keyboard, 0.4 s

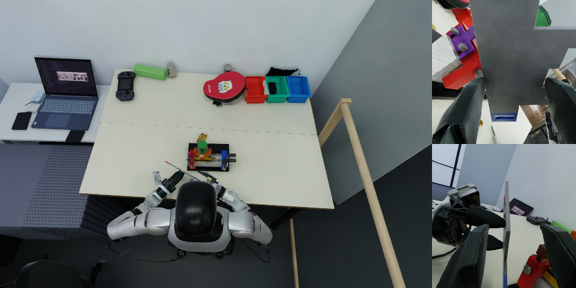R -61 972 363, -87 -21 44, 49 -34 80, 45. L -132 1015 400, 69 -17 71, 28 -84 -47, 51. Camera 1126, 2 88 48, 100 -2 0

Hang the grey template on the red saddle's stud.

R> x1 L> x41
